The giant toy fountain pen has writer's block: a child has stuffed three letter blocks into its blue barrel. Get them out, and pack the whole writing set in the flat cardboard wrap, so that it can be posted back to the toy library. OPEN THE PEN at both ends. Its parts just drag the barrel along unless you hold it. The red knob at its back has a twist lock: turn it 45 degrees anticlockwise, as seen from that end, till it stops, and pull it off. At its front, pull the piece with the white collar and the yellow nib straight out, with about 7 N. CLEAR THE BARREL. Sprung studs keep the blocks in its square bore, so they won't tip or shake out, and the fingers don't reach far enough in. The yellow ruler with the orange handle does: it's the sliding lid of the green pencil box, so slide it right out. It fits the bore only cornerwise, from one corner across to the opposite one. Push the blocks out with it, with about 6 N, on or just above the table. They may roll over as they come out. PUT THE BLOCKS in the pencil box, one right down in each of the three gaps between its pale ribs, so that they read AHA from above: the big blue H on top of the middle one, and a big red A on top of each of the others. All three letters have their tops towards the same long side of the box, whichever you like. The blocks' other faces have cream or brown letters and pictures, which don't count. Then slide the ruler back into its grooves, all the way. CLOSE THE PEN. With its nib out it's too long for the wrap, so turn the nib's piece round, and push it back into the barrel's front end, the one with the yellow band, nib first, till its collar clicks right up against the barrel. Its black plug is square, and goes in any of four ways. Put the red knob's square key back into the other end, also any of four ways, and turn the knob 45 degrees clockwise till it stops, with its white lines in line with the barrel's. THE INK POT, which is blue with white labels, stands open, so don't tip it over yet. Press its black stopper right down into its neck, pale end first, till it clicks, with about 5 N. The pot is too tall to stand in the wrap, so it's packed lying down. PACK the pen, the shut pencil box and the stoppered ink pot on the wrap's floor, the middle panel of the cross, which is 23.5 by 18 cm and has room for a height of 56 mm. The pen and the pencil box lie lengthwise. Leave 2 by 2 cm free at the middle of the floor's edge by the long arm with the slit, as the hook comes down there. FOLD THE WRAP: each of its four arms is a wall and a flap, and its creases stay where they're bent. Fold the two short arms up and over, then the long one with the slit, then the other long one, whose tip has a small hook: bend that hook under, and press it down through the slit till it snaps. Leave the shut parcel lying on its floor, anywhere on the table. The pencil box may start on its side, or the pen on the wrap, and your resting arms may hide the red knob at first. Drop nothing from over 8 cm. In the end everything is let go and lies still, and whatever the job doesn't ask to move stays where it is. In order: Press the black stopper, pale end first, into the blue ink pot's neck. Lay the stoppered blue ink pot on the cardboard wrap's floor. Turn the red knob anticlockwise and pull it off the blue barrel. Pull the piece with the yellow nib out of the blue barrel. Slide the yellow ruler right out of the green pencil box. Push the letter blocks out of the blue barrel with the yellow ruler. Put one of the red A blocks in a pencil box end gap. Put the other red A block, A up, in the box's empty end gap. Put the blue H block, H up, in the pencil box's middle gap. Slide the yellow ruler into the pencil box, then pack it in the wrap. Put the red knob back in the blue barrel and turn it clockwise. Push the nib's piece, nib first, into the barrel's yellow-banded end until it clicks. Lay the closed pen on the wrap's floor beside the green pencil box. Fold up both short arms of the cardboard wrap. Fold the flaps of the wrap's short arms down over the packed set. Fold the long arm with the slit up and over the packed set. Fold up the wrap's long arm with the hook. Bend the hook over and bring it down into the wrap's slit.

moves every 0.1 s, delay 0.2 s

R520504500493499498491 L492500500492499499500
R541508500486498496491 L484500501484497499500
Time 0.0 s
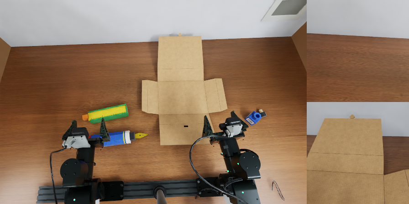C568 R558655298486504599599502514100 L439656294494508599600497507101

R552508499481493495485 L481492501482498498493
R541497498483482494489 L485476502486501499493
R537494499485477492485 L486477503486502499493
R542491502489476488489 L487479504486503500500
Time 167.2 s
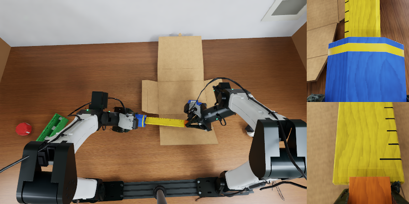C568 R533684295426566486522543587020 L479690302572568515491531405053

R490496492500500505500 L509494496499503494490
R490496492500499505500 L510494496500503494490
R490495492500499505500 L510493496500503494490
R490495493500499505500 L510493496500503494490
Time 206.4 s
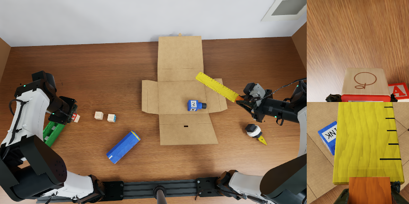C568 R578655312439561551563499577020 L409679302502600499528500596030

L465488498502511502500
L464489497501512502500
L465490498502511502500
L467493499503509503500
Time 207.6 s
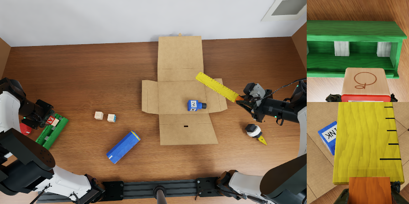C568 R578655312439561551563499577020 L389679300502600500543499590030

L497507495
L497504496
L497499498499500501500
L497499498
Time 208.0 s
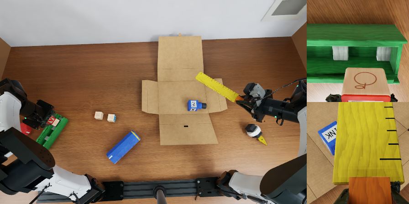C568 R578655312439561551563499577020 L390681299502600500543500590030

L497499498
L496499498
L496499498
L496499498
L496499498
L496499498
L496499498
L497499499
L497499499
L497499499
L497499499
L497499499
L497499499
L497499499
L497499499
L498499500
L498499500
hold
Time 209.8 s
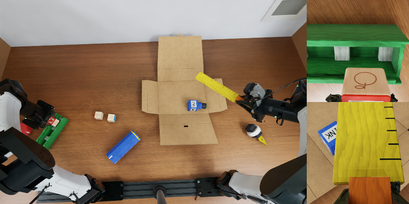C568 R578655312439561551563499577020 L389681299501600499543500590030

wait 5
L497500501
L494501502
L494501502
L494501503501500502500
L494500505
L495502505
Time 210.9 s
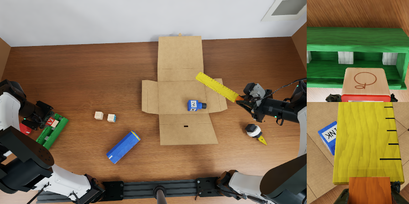C568 R578655312439561551563499577020 L388682298502600498543501590030

L496505504
L498503504
L500502503
L501502502
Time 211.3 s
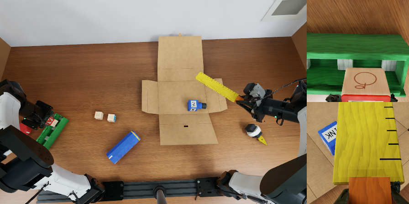C568 R578655312439561551563499577020 L387683299500600499543501590030

L501502502
L501502502
L501502502
L501502502
L502502501
L501501501
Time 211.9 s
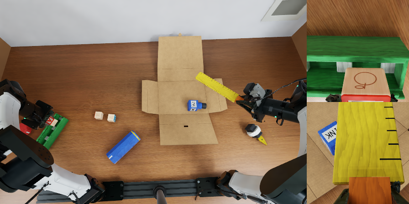C568 R578655312439561551563499577020 L387683300500600499543501590030

L501501500
L501501501
L502502501
L502501501
L502501501
L502501501
L501504501
L501506501
L502509501
L503512499
L504516497
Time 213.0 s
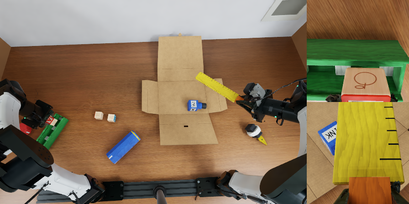C568 R578655312439561551563499577020 L386683301499600501543500590030

L505518495498501498500
L505517495497501498500
L507519494497500497500
L510522492497500496500
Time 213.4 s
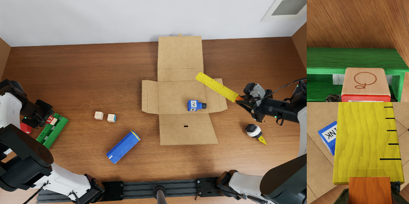C568 R578655312439561551563499577020 L384684302496600502543500590030

L512524491496500495500
L515527489495501493500
L518526488495501491500
L518525488495500491500
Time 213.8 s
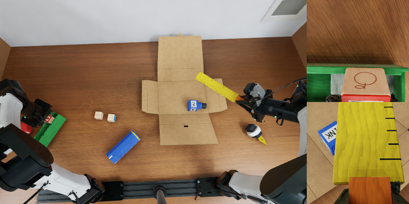C568 R578655312439561551563499577020 L381685303491599504543500590030

L519524488494501490500
L520523488494501490500
L520523488494501490500
L520523487494500490500
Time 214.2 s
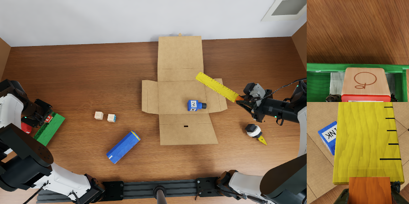C568 R578655312439561551563499577020 L381686303490599505543500590030

L520523487494500490500
L520522487494500490500
L520523487494500490500
L520523487494501490500
L520522487494501490500
L520522487494500490500
L520522487494500490500
L520523487494500490500
L500500500500500500500
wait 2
L503501499
L508499498499500497500
L511497497499500495500
L513495497499500494500
L514494497499500494500
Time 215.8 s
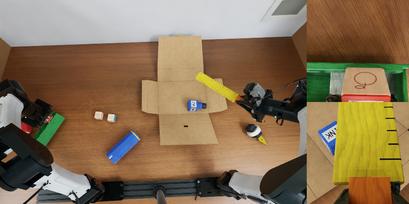C568 R578655312439561551563499577020 L381686303491599504543500590030

L513494499499500495500
L511493501500500496500
L510491503502500497500
L511489505502500496500
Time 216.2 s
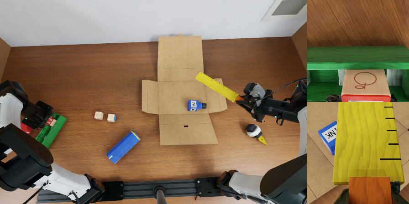C568 R578655312439561551563499577020 L385685300496600498543503590030

L513491504500500494500
L513494504499500493500
L510484505502500496500
L508475506504500498500
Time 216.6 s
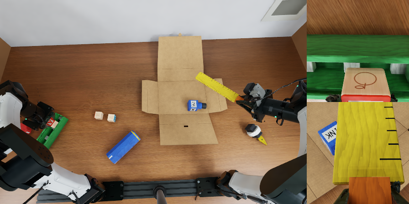C568 R578655312439561551563499577020 L387684298501600495544504590030

L507480505505500500500
L507488504505499500500
L507499503503499499500
L508505502
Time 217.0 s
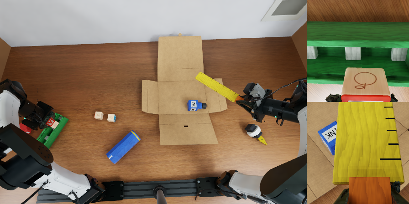C568 R578655312439561551563499577020 L388682297503600493544505590030

L508510501501499497500
L509508500501500497500
L503497504503500500500
L498488507505500502500
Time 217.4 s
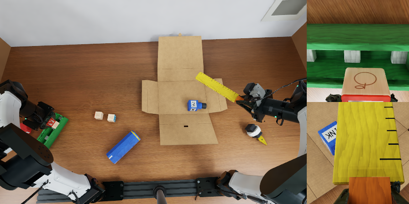C568 R578655312439561551563499577020 L388683297503600494544504590030

L499488507505500502500
L499488507505500502500
L499488507505500502500
L499488507505500502500
L499488507505500502500
L500488507505500502500
L500488507505500502500
L499489507505500502500
L499489507505500502500
L500489506504500502500
L500489506504500502500
L500489506504500502500
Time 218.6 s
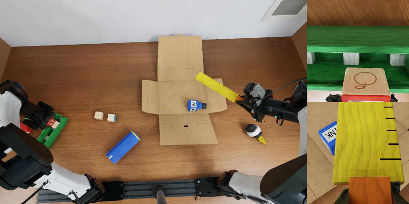C568 R578655312439561551563499577020 L388684298503600494544504590030

L500489506504500502500
L499488506505500502500
L498488507505500502500
L498488507505500503500
L498488506505500503500
L498488506505500503500
L499488505504500502500
L500488505504500502500
L500488505504500502500
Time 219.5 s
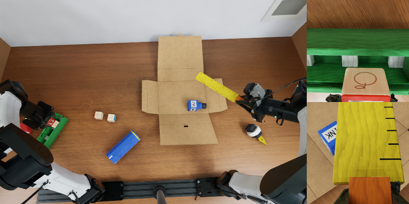C568 R578655312439561551563499577020 L388684298502600495544503590030

L500488505504500502500
L500488505504500502500
L500488505504500502500
L500490504504500502500
L500493504
L500497503
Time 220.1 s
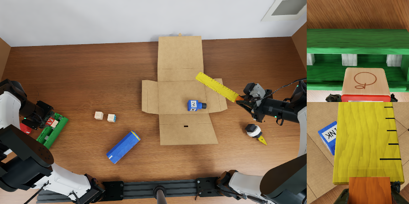C568 R578655312439561551563499577020 L387681299500600497544502590030

L500500502
L500500502
hold
hold
L500500502
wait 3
L501501503
L501503505500499499500
L500505505
L500508504
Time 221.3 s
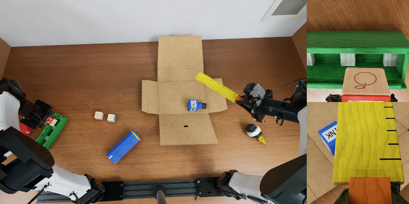C568 R578655312439561551563499577020 L387680300499600499544501590030

L501512501
L501515500498499498500
L502515498497499497500
L504515496496499497500
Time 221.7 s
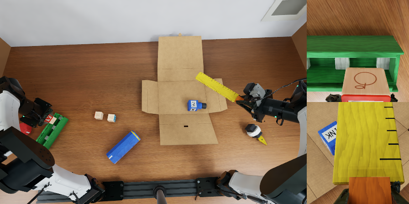C568 R578655312439561551563499577020 L386680302497600502543499590030

L504515495496499497500
L504515495496499497500
L504515495495499496500
L505516494495500496500
